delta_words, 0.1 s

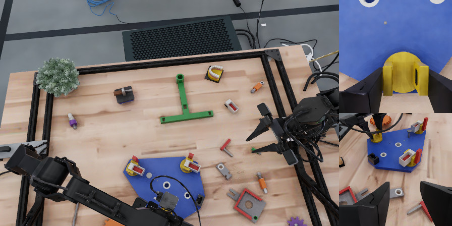R 228 715 222, -80 54 -28, -32 0 95, 33. L -28 846 39, 11 97 23, 90 1 -45, 39. Camera 884, -1 91 41, 100 2 0

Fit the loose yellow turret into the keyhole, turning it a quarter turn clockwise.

R right 0 tipaway 0 close 1 L down 3 cw 3 close 11
